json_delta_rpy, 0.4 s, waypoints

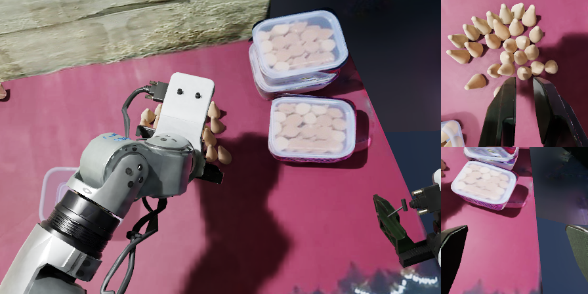R 306 -206 144, 77 23 -60, 29 -96 1, 82. L 384 45 62, 47 -13 -87, -23 -97 2, 15. Camera 115 3 746, 37 1 -93, 2 -100 0

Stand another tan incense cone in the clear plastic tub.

{"right": {"position": {"x": 0.0, "y": -0.1, "z": 0.0}, "rotation": {"roll": -0.1, "pitch": 0.0, "yaw": -0.1}}, "left": {"position": {"x": 12.0, "y": -2.9, "z": -25.7}, "rotation": {"roll": 0.6, "pitch": -0.4, "yaw": -0.5}, "grip": 0.17}}
